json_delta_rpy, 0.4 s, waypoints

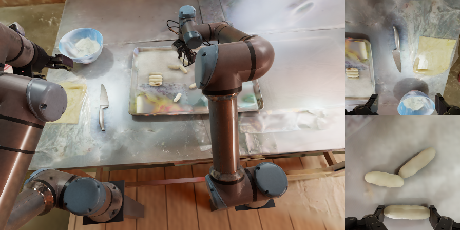R 724 -108 16, 0 -1 -100, 77 63 -1, 72. L 373 371 405, 46 2 -89, 1 100 3, 87. Camera -108 19 927, 47 -3 -88, -8 -100 -1

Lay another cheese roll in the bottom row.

{"right": {"position": {"x": -2.1, "y": 7.1, "z": 26.8}, "rotation": {"roll": 0.0, "pitch": -0.1, "yaw": -0.4}, "grip": 0.38}}
